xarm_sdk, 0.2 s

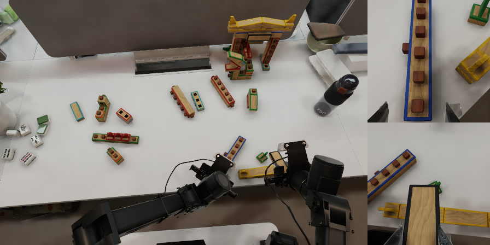R 234 -332 188, 64 6 -77, 10 -99 1, 31. L 257 -155 68, 55 -45 -70, -63 -77 0, 48. Camera 39 -28 903, 46 -1 -89, -7 -100 -2
right.set_servo_cartesian([233.6, -331.5, 188.2, 179.3, -40.0, 6.4])
right.set_gripper_position(301)
left.set_servo_cartesian([257.3, -155.2, 68.2, 179.7, -45.4, -39.2])
left.set_gripper_position(464)

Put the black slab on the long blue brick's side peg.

right.set_servo_cartesian([234.7, -330.1, 189.5, 180.1, -40.4, 6.1])
right.set_gripper_position(184)
left.set_servo_cartesian([272.7, -167.1, 37.0, 179.8, -45.2, -39.1])
left.set_gripper_position(476)
